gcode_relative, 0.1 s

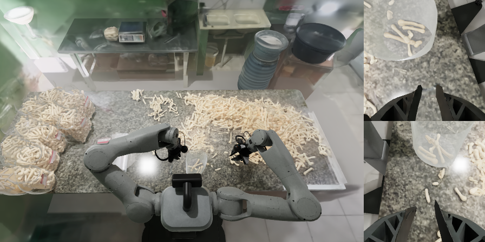R 266 -274 254, -3 42 -91, 100 9 0, 25. L 273 33 249, -7 -21 -97, -94 33 0, 20. Camera -129 20 1285, 53 -1 -85, -1 -100 0

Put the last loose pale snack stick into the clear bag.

T1 G91 G1 X0.0 Y0.0 Z0.0 A0.0 B0.0 C0.0 S26.2
T2 G91 G1 X-2.5 Y20.5 Z0.4 A-2.7 B0.9 C3.0 S21.6
